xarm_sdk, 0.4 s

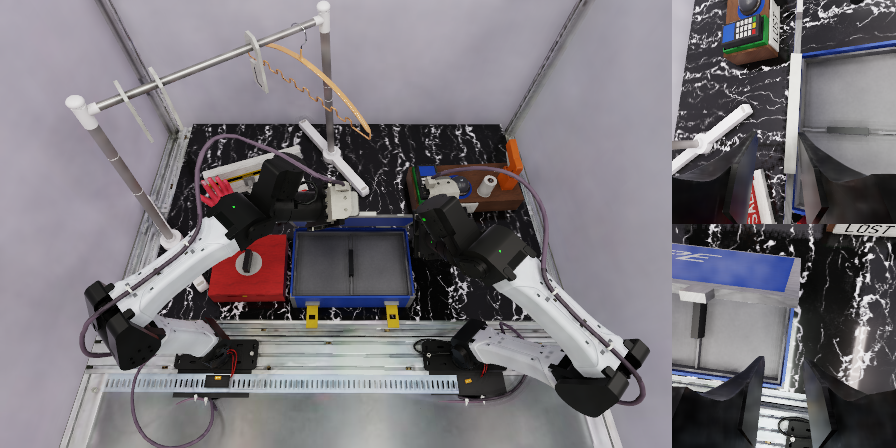R 201 -180 235, 68 11 -72, 14 -99 -3, 31. L 246 -2 293, 28 -85 -45, -90 -7 -43, 31. Camera -171 12 947, 50 0 -86, 0 -100 0
right.set_servo_cartesian([200.6, -180.0, 234.6, -178.0, -43.6, 6.4])
right.set_gripper_position(306)
left.set_servo_cartesian([245.8, -2.2, 292.9, -136.4, -51.3, -122.2])
left.set_gripper_position(313)

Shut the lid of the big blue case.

right.set_servo_cartesian([216.3, -232.1, 252.4, -179.9, -49.3, 19.3])
right.set_gripper_position(308)
left.set_servo_cartesian([245.5, -2.7, 291.8, -136.2, -51.2, -122.4])
left.set_gripper_position(300)
